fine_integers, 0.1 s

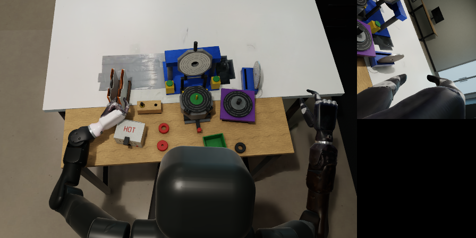R 495 -379 255, 85 46 -26, 42 -30 85, 31, tips -19 82 182, -20 131 191, -27 87 128, -44 92 126, -64 97 121. L 519 289 110, 100 -2 4, -2 -100 1, 23, tips -2 104 163, -4 152 168, 13 111 115, 30 104 112, 46 110 111. Camera -16 42 1180, 40 1 -92, 5 -100 1
49475,-37940,25507,15814,15962,16486,3092,-1920,8236,18192,-1970,13109,19085,-2671,8684,12767,-4422,9198,12553,-6390,9693,12076,51896,28915,10957,21615,-165,22511,2291,-228,10382,16304,-359,15177,16838,1265,11106,11497,2976,10441,11210,4575,10983,11150

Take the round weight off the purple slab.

49845,-36703,24454,16358,16689,16282,3793,-1920,8248,18189,-1971,13096,19084,-2671,8684,12767,-4422,9198,12553,-6390,9693,12076,51279,28879,10929,21550,-162,22542,2960,-227,10410,16297,-358,15138,16833,1265,11106,11497,2976,10442,11210,4575,10982,11150
